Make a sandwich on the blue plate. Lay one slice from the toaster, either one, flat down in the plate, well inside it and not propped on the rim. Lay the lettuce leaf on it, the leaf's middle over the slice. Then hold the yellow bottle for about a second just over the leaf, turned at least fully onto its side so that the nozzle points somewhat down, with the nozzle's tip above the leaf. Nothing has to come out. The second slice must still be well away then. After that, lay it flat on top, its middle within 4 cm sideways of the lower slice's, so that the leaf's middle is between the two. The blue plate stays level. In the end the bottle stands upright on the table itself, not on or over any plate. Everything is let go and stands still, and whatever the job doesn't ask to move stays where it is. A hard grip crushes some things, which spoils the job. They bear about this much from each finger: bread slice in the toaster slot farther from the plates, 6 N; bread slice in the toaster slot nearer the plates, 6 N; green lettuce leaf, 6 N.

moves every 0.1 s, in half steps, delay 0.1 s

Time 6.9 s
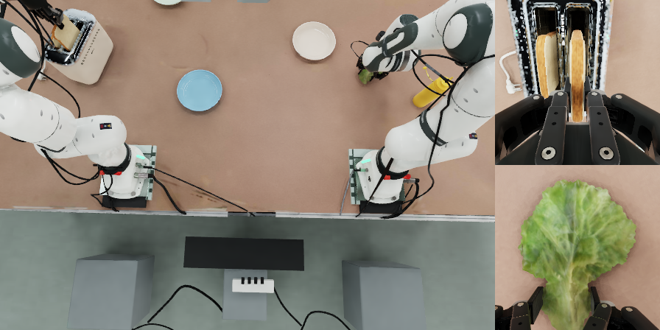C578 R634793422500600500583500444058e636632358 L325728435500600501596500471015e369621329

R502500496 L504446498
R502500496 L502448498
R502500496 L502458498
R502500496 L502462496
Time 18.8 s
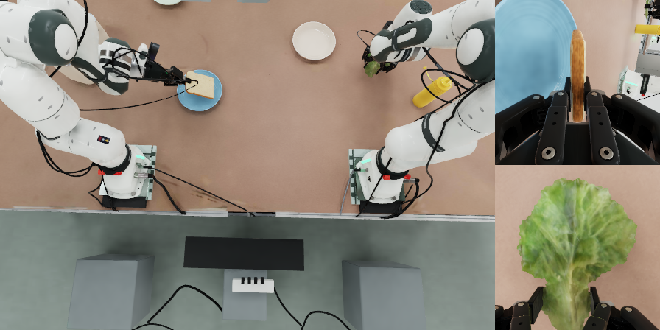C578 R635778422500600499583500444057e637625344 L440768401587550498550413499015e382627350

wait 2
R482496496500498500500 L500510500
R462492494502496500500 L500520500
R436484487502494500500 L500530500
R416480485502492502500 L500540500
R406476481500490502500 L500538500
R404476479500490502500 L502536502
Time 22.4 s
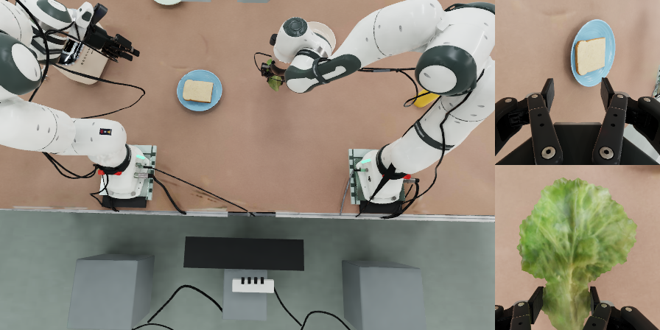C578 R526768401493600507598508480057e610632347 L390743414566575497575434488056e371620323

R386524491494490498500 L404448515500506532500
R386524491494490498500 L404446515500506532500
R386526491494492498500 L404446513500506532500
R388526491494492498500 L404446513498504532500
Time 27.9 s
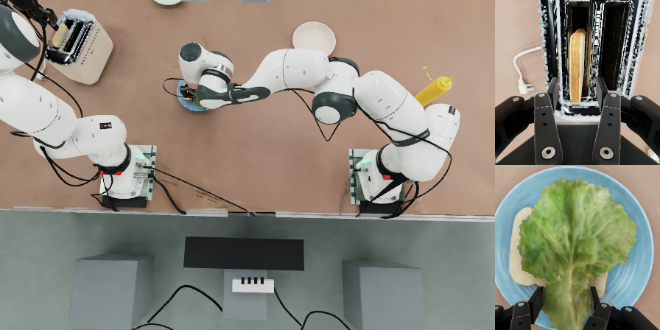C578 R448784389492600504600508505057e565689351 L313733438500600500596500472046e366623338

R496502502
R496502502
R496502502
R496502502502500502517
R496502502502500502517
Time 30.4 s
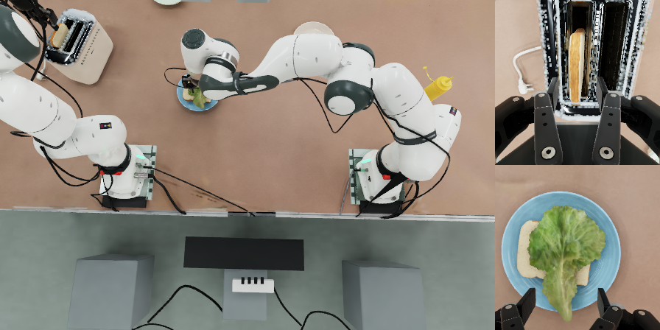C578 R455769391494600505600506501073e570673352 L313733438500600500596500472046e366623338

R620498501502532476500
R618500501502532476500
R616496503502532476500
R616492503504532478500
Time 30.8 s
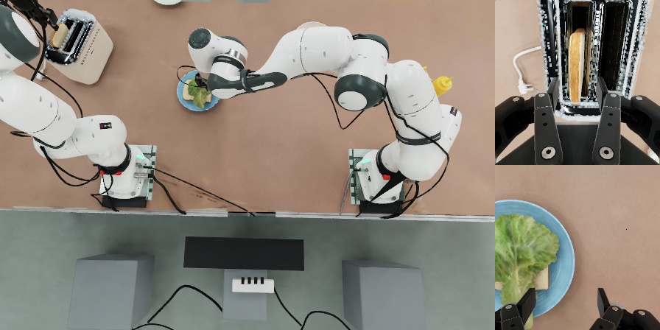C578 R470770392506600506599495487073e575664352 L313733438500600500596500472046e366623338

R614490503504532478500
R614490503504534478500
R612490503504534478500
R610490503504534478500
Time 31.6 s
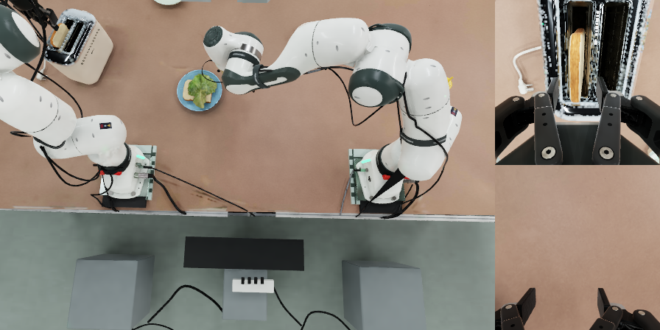C578 R501770394530595503587474459073e581654351 L313733438500600500596500472046e366623338

R606488503506532478500
R606488501506532478500
R604488501504532478500
R602490501506534480500
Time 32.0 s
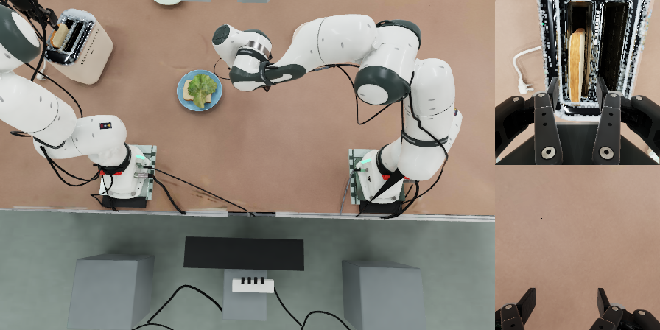C578 R516770396541591499577465447073e584651351 L313733438500600500596500472046e366623338

R602490503506534480500
R602490503506532480505
R602488503506532480505
R602488503506532480505
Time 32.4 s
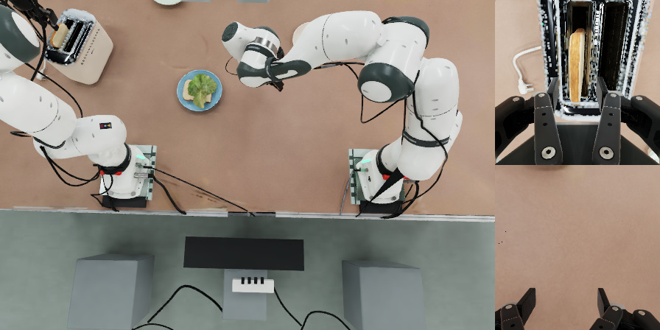C578 R531770397550586494564458436076e587649351 L313733438500600500596500472046e366623338

R600488503506532480500
R600488501506532480500
R598488501506532478500
R598490501508532478500
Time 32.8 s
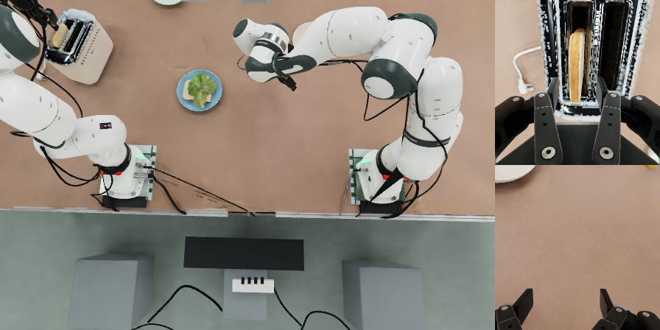C578 R546770398558580487549453427078e589647352 L313733438500600500596500472046e366623338

R598490503508532478500
R596490503508532480500
R596488501508532480500
R596488501508532480500
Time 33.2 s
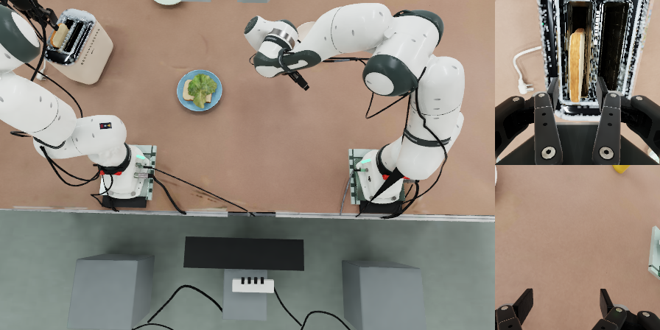C578 R561771399564574479532449420078e591647354 L313733438500600500596500472046e366623338

R596488501506532478500
R596488501506532478500
R596490503508532478500
R594490503508532478500
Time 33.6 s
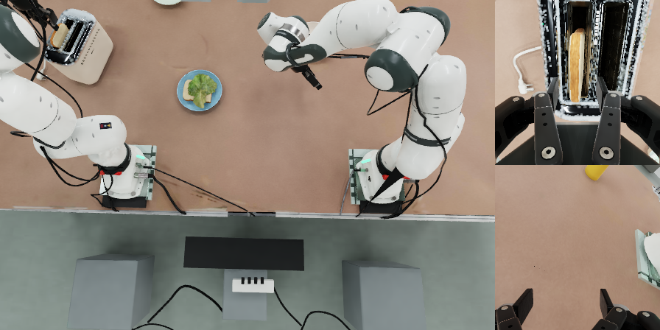C578 R576770400568567470514448416078e593646356 L313733438500600500596500472046e366623338

R594492503508530478500
R592492503508530478500
R592494505508530476500
R592494505508532476509
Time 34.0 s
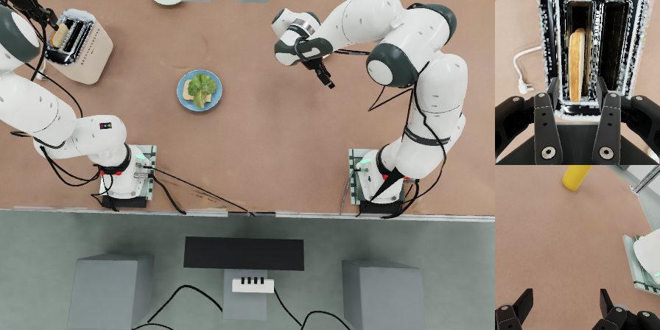C578 R591770401570560461497448414078e596646359 L313733438500600500596500472046e366623338

R592496505508532476509
R592500507508530476509
R590502507506530474500
R590502509506530474500
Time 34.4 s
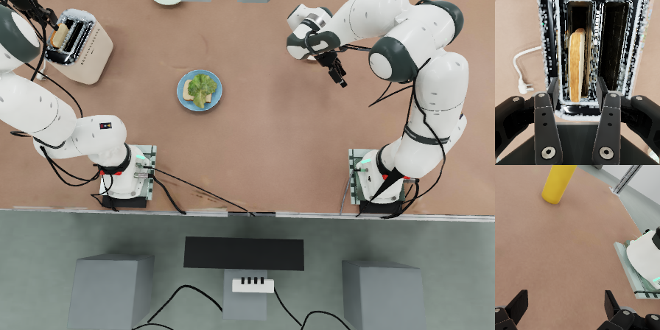C578 R605769402569554452479451415088e599647362 L313733438500600500596500472046e366623338

R590504509506530474500
R590504511506530474500
R590504511506530472500
R590502511506530472500
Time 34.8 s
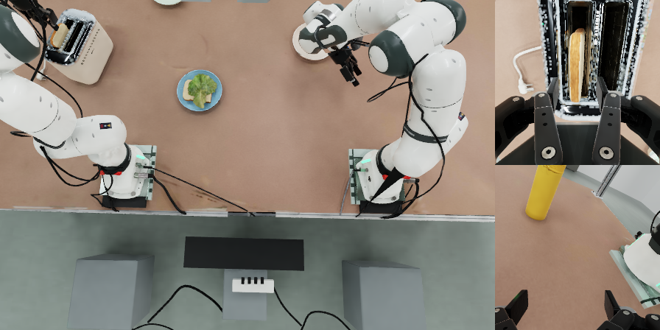C578 R620769402567547442461455419088e601649366 L313733438500600500596500472046e366623338

R588502513506530472500
R588502515506530472500
R586502519506528472500
R586502521506528472500
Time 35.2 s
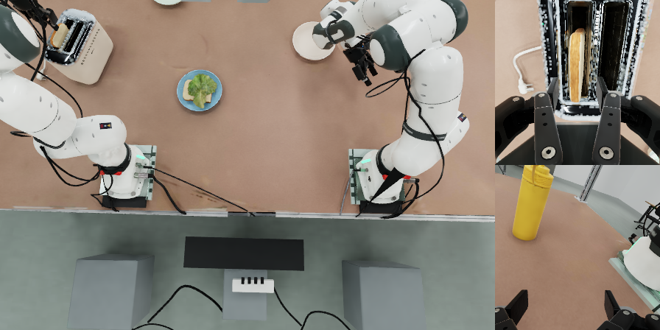C578 R635769402562540433445461426088e604651371 L313733438500600500596500472046e366623338

R586502523506528470500
R586502525506530470500
R586504525506530470500
R586504527506530470500
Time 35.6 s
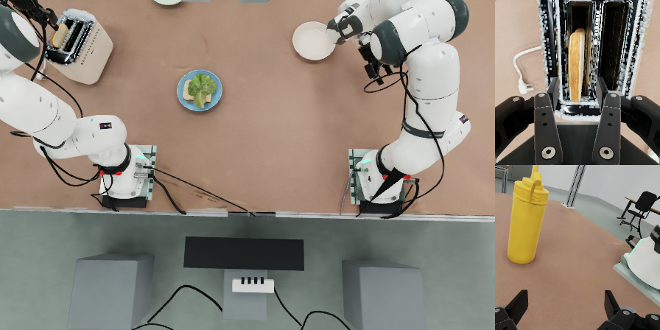C578 R649769403556535425431469434088e607655376 L313733438500600500596500472046e366623338

R588504527504528470500
R588504527504528470500
R588504527504528470500
R588504527504528470500
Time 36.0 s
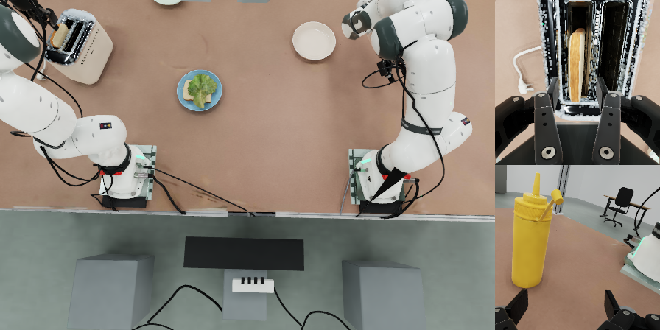C578 R663769404547531417419478445088e611661382 L313733438500600500596500472046e366623338

R586504527504528470500
R562502527502520476500
R554502524502516478500
R544502524502514478500
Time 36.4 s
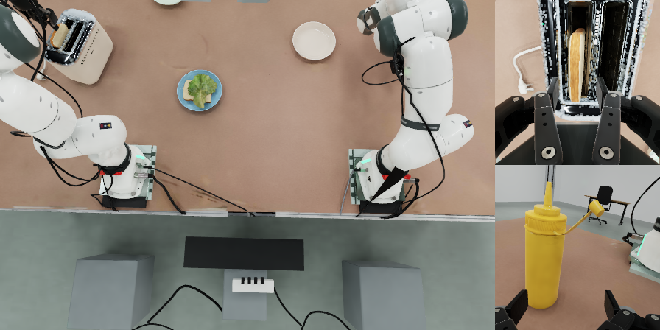C578 R676770405539528412411486457088e617667387 L313733438500600500596500472046e366623338

R540500524502512478500
R538500522502512480500
R528500520500508484500
R524502520500508484500
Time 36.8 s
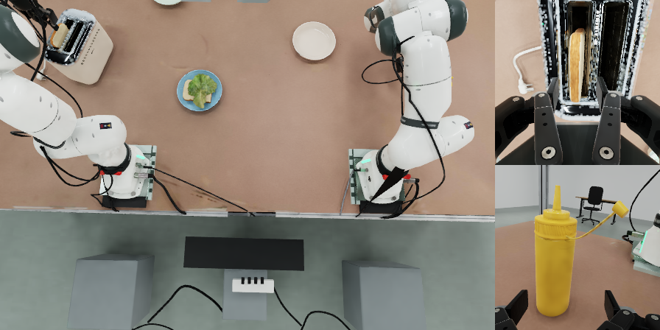C578 R681770406534526410408491462088e620671390 L313733438500600500596500472046e366623338

R520500520500506484500
R520500520502506484500
R522500518502506486500
R524500516502506486500
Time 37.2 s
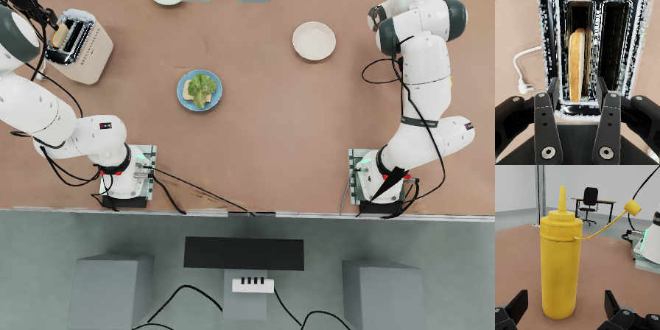C578 R684770406532525409406494465088e622674392 L313733438500600500596500472046e366623338

R524500516500506486500
R518500516500504486500
R510500516500502488500
R506500516500502488500
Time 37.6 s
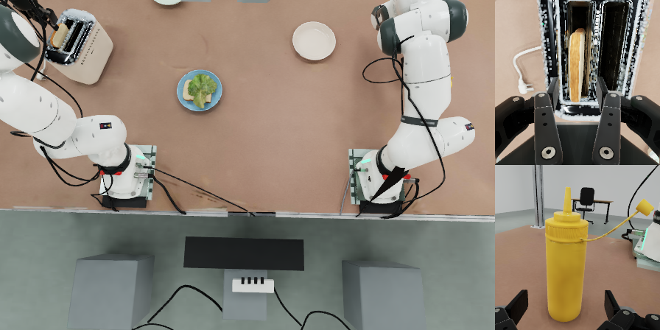C578 R687770406530525408405495468088e623675392 L313733438500600500596500472046e366623338

R502500516500500490500
R502498516500500490500
R504498514500500490500
R504500512500500492500
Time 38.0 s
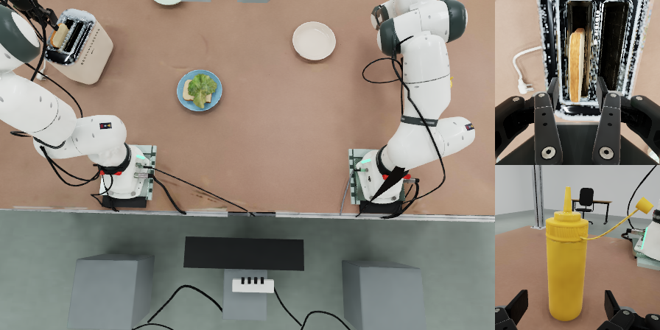C578 R687770407530524408405497468088e623676393 L313733438500600500596500472046e366623338

R504500508500500494500
R502500504
hold
hold
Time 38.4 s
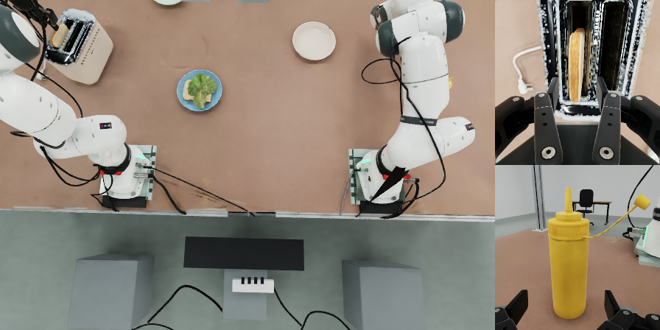C578 R688770408531523408405500468088e623678393 L313733438500600500596500472046e366623338

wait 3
R504502486 L500514500
R508506474 L498528500
R516512454 L498544502
R521518436 L496554506
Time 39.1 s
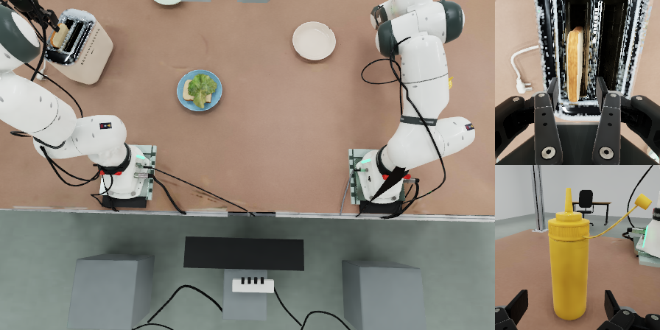C578 R688770408530523407405500469088e623678393 L314735437500600499596500472046e366623338

R525522426 L494558510
R523520422 L492558514
R519516424504496502500 L492544518
R515512426506496502500 L492532520
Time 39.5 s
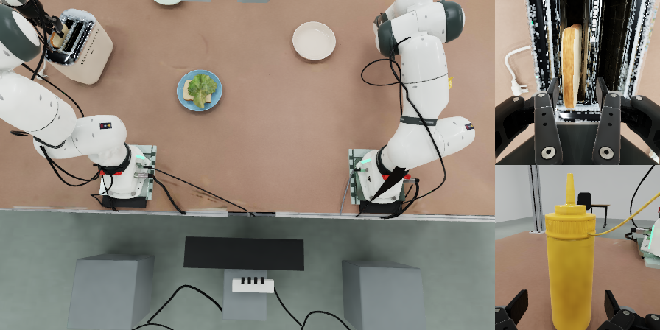C578 R692774399530521407405501470088e623678393 L314740435500600499596500472046e366623339

R513508432506496504500e480454480 L492520520502502498477
R511504438506496504500e480458480 L492516520504502498477
R504502454504496504500 L492514520504502498471
R498502468504496506500 L492514520504502498488
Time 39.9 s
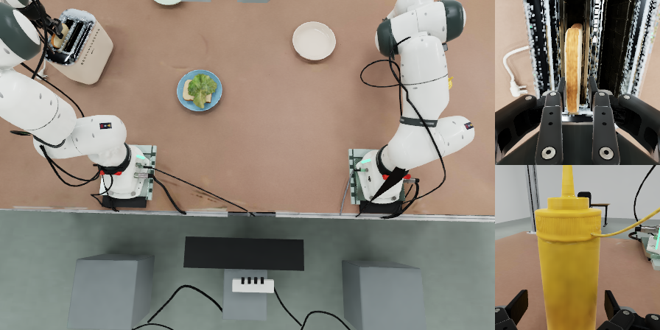C578 R695775391530521407405502470088e621675392 L314742435499600499596500472025e365624340

R496502480504496506500 L494514518502502498493
R496502486506496506500 L496510514
R496500488506496506500 L498510512
R496500488506498506500 L500510510
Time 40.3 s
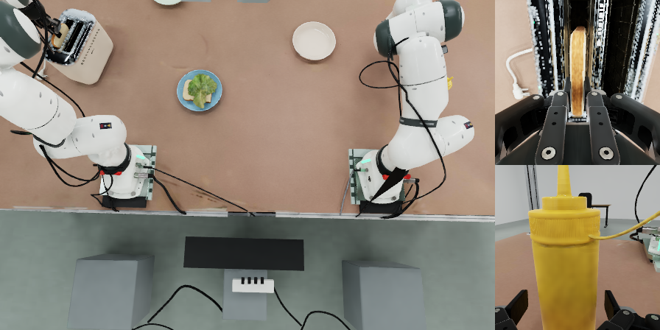C578 R695776389531521407405502469088e620675391 L313743437499600500596500471016e365624341

R496498488504498506500 L500508508
R496498490 L502508506
R498498494 L502508504
L502508504
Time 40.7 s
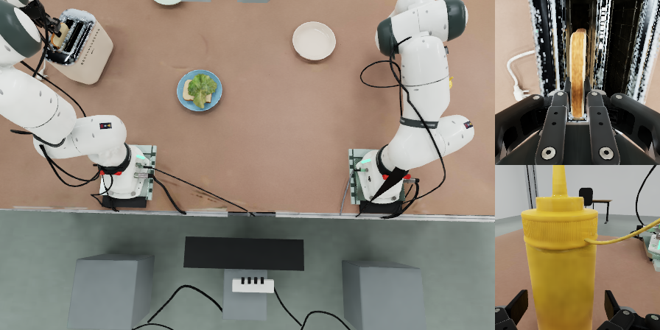C578 R694776388530524408405501469088e620672390 L313743437500600500596500471016e365624342

L502508502
R506502502 L502506502
R506502504 L504488504
R506502502 L504472504
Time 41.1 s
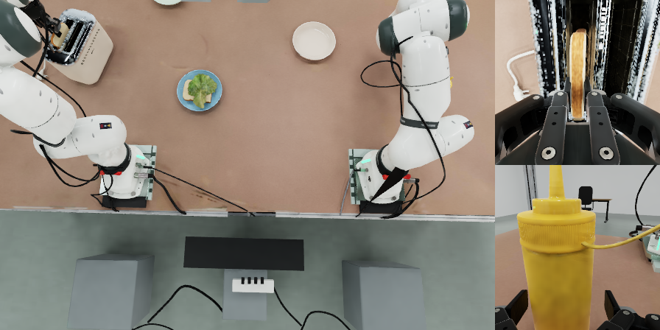C578 R694775388530525408405500469088e620671390 L313743437500600500596500471016e365624342

R506502502498498500460 L504444504
R506502502498498500460 L504418504
R506502502498498500460 L506396502
R506502502498498498460 L506380498
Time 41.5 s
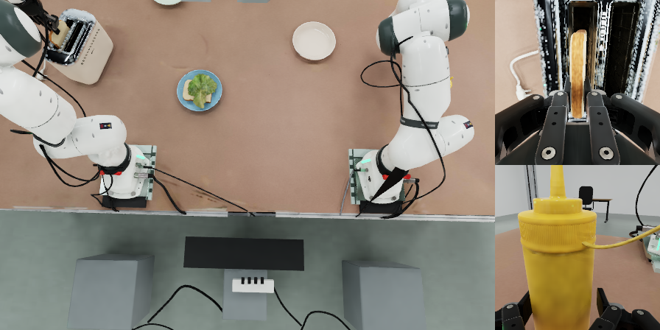C578 R694775388530525408405500469067e620671390 L312739439500600500596500471016e365624342

R504502502498500498460 L508374492
R504502502498500498460 L508374488
R504486502498500498460 L508388484
R504472502 L508402482
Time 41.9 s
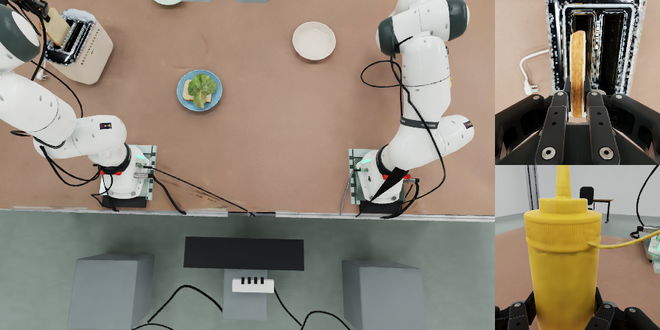C578 R694775388531524408405500468062e620671390 L312725441501600501596499471016e366623338

R502456502e488482488 L506432478
R498446502e486474484 L506456478
R494438502 L506472476496496504500
R488442500 L506476476496496504500
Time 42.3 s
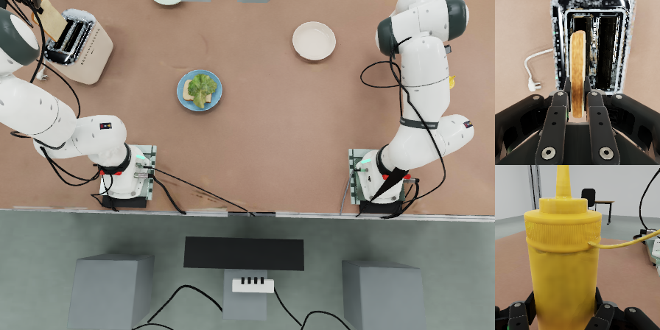C578 R696772388532523408406501467062e619670390 L312717442502600502596499470016e366622336

R486450498 L506478476496496504500
R486456494 L506478476496496504500
R486458492 L506478478496496504500
R486458490 L502482482
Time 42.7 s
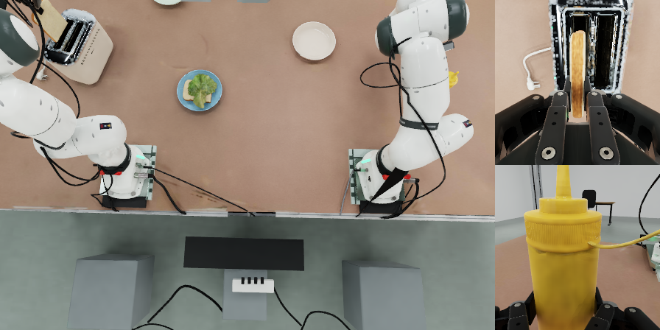C578 R696768389532523408406501467062e618669388 L313716441502600501596499471016e366622335

R486456488 L500488486
R486456488 L498498492
R484462488 L498506494
R484468488 L500510496
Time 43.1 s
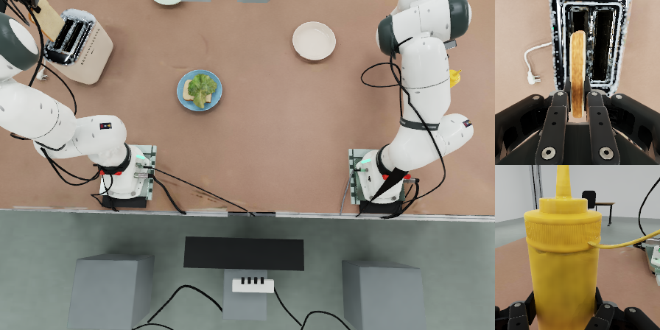C578 R697766389532523408406501467062e618667388 L313713439500600500596500472016e367622333

R484472488 L500508498
R486474488 L498504502
R488478492 L496500504
R492486494 L496500506
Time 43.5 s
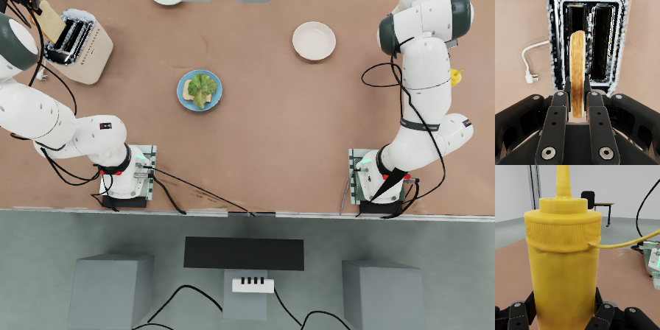C578 R696763389532523408405501468062e618665387 L314714438500600499596499472016e367622333

R496494498 L496500506
R498498498 L496500506
R502502500 L496500504
R502504502
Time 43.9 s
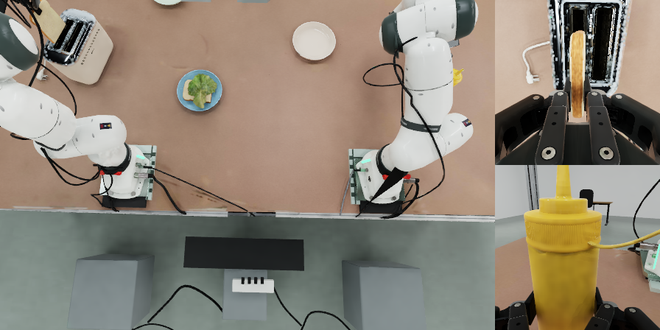C578 R694761388531524408405500468062e618662385 L314714438500600500596500472016e367622333

R502504502
R502504504
R502504504
R502504504
R488502504500492498490
R472500506500486498490
R444498508500474500490
R422496505502466500490
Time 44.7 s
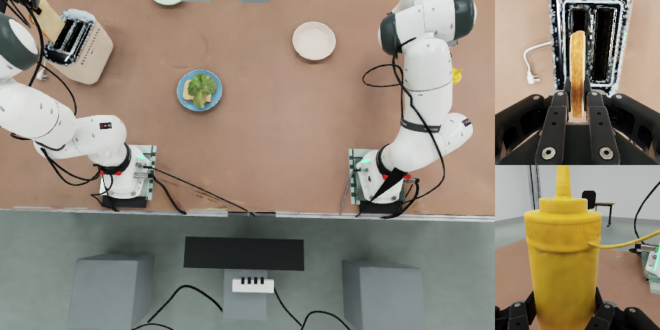C578 R693761388534523409406500465062e616662384 L313714438500600500596500472016e367622333

R406494503504460500490
R400492501506460500490
R402492497508460502490
R406492497508460504490e453438420
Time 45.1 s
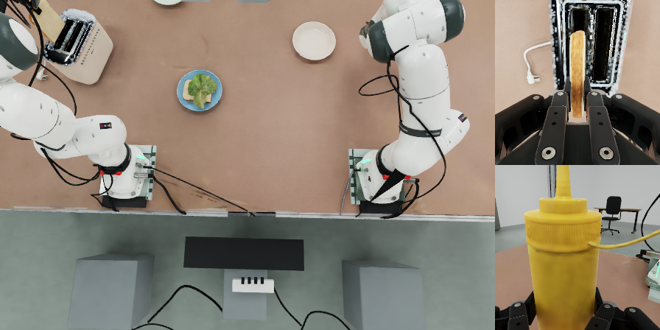C578 R680760390552520417415499447062e605658377 L313714438500600500596500472016e367622333

R410494497508462504490e457444420
R412492497508462504490
R412492499508460502490
R414492499508460502490
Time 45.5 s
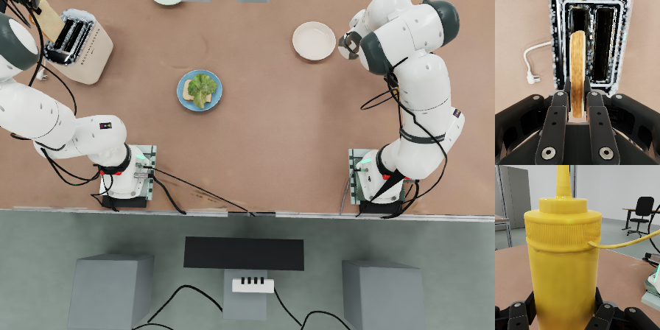C578 R665758391568520429428498431062e597652367 L313714438500600500596500472016e367622333

R412494501508462504490
R410494501508462504490e477462426
R412494501508462506490e477466426
R412494503506460504490
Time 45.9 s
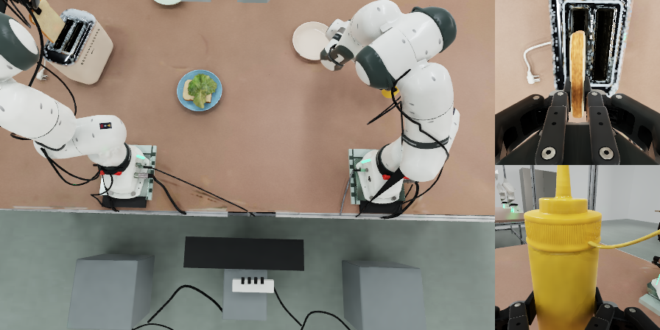C578 R651757392581521445444498417062e591648356 L313714438500600500596500472016e367622333

R412492503506460504490
R412494505506462504490
R412494505504462506490
R412492505500464506490
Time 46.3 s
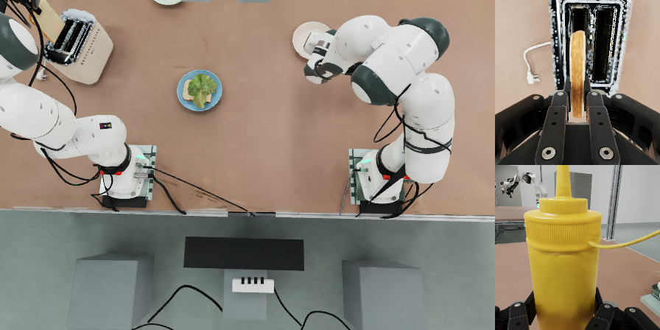C578 R637755393591521464464498407062e586646346 L313714438500600500596500472016e367622333

R412490503496464506490e490484446
R410488503494464506490e488488448
R408486505486464504490
R406486509482464504490
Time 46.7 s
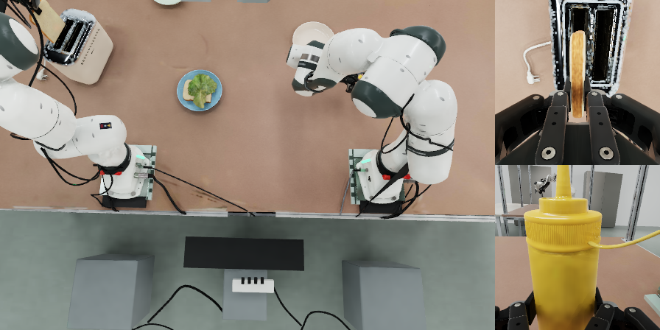C578 R623755394596522483483495402062e584645339 L313714438500600500596500472016e367622333

R404488511476464504490
R402486513472466502490
R402486513466466502490
R400486513462466500490
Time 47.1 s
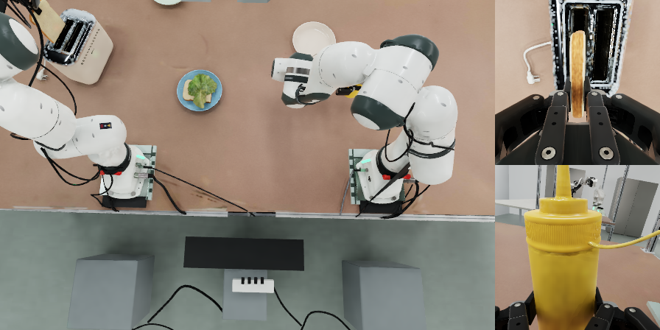C578 R610754395598522500504483402062e582645333 L313714438500600500596500472016e367622333

R400488511460466500490
R400488511460468500490
R400488511460468498490
R400490511460466498490
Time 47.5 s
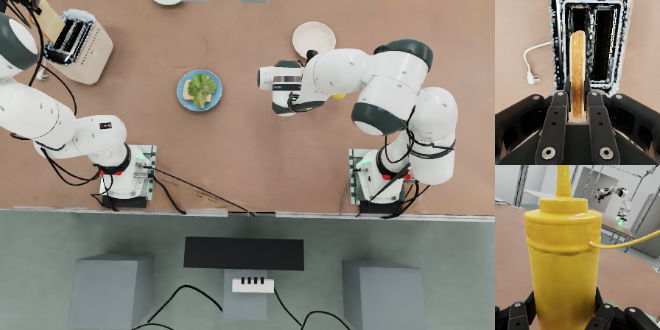C578 R596753396596523514522463410062e581645330 L313714438500600500596500472016e367622333

R400490511460466498490
R400492509460466498490
R398492509460466496490
R398492509460466496490
